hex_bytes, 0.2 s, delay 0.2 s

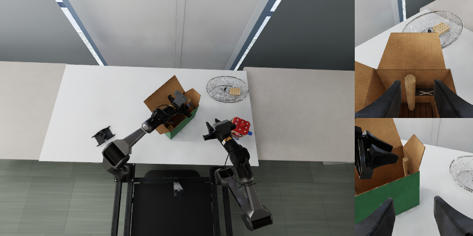R 198 778 240, -32 52 79, 93 1 37, 43. L 79 851 386, 60 54 59, 70 0 -72, 38. Camera 1108, 3 95 32, 100 -3 0

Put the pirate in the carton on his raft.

79B8DA83975F7E785D8D27F17FB70B8098287DB9D5
